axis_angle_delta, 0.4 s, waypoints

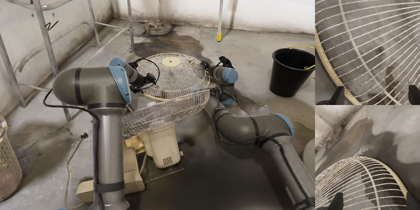R 1074 -151 67, 86 30 -42, -7 -75 -66, 88. L 863 187 54, 50 -42 -76, 21 -79 57, 88. Camera -200 -2 863, 75 10 -66, 12 -99 -2

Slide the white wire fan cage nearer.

right position: 0.1 0.9 -1.1; rotation: -0.05 0.20 -0.98 0.6
left position: 0.7 -0.7 -1.2; rotation: -0.10 0.87 -0.49 0.1
